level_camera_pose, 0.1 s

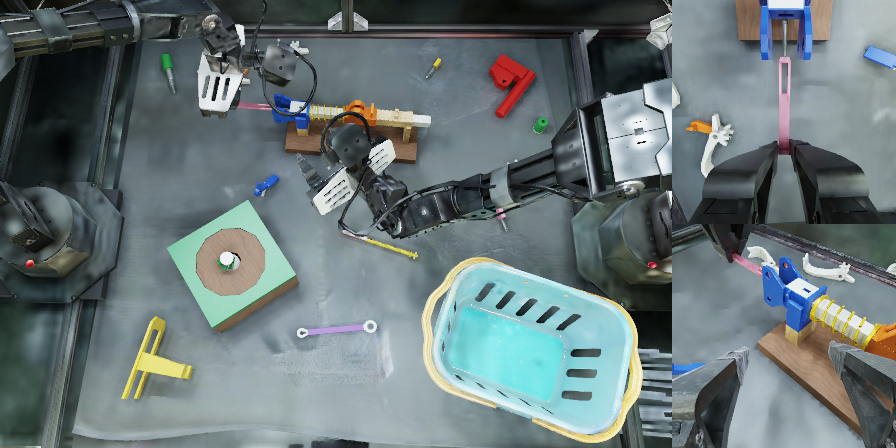R -42 787 401, -59 33 73, 77 -3 63, 61. L -189 785 481, -1 100 -1, -11 -1 -99, 7. Camera 862, -2 95 32, 100 2 0
R489697350441533573577497563061 L453696370499600499489499401007

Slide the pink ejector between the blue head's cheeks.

R488693350439531573577499564062 L454696370500600499489499401000
